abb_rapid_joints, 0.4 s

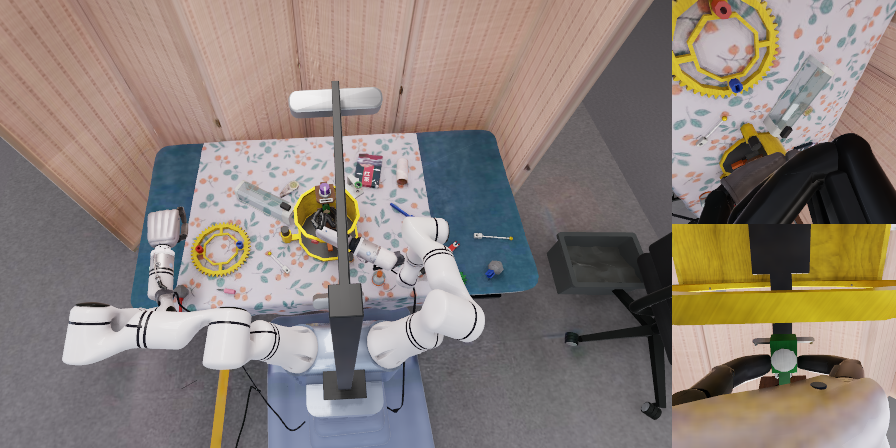R joints 78 -105 -25 -76 -67 98 -113, 422 22 226, 99 8 -7, -8 100 2, 21, tips -7 99 117, -21 116 147, -26 82 95, -39 82 75, -57 86 66. L joints -7 -50 -18 -109 74 74 16, 382 439 260, 50 -44 -75, 86 11 51, 0, tips 11 98 103, 37 112 135, 39 81 90, 54 82 79, 65 87 60. Camera -183 14 1245, 48 -2 -88, -6 -100 -2
T_ROB_R: MoveAbsJ [77.8,-105.1,-25.5,-76.2,-67.5,97.8,-113.1], vmax, fine, tool0;
T_ROB_R: g_MoveTo 21.0;
T_ROB_R: Set_thumb [-7.3,98.6,117.4];
T_ROB_R: Set_index [-21.5,116.3,147.0];
T_ROB_R: Set_middle [-26.5,82.1,94.8];
T_ROB_R: Set_ring [-39.4,82.3,75.3];
T_ROB_R: Set_little [-56.5,86.3,66.3];
T_ROB_L: MoveAbsJ [-7.2,-49.8,-17.5,-108.7,73.9,73.6,16.3], vmax, fine, tool0;
T_ROB_L: g_MoveTo 0.1;
T_ROB_L: Set_thumb [10.7,97.7,103.1];
T_ROB_L: Set_index [37.2,111.6,135.3];
T_ROB_L: Set_middle [38.9,81.4,89.9];
T_ROB_L: Set_ring [54.2,82.2,78.6];
T_ROB_L: Set_little [65.1,87.1,60.3];

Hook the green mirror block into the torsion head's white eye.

T_ROB_R: MoveAbsJ [77.6,-105.0,-25.6,-73.1,-67.5,96.8,-110.5], vmax, fine, tool0;
T_ROB_R: g_MoveTo 10.7;
T_ROB_R: Set_thumb [-7.3,98.5,117.5];
T_ROB_R: Set_index [-21.5,116.2,147.0];
T_ROB_L: g_MoveTo 0.0;
T_ROB_L: Set_index [37.2,111.3,135.1];
T_ROB_L: Set_ring [54.2,82.2,78.5];
